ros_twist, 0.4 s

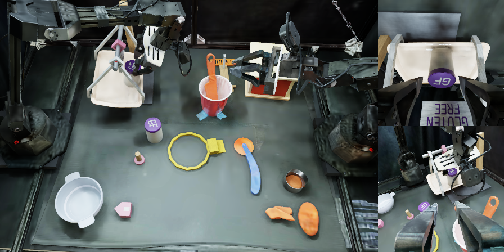R 89 -106 260, 25 96 -14, 94 -28 -20, 22. L 192 172 149, -4 57 -82, -100 -7 0, 59. Camera -427 -3 812, 52 1 -85, 3 -100 0

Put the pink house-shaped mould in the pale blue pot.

right_twist: {linear: {x: 0.000, y: 0.000, z: 0.000}, angular: {x: 0.00, y: 0.00, z: 0.00}}
right_gripper: {position: 0.022}
left_twist: {linear: {x: -0.064, y: -0.053, z: 0.056}, angular: {x: -0.11, y: -0.05, z: -0.01}}
left_gripper: {position: 0.059}
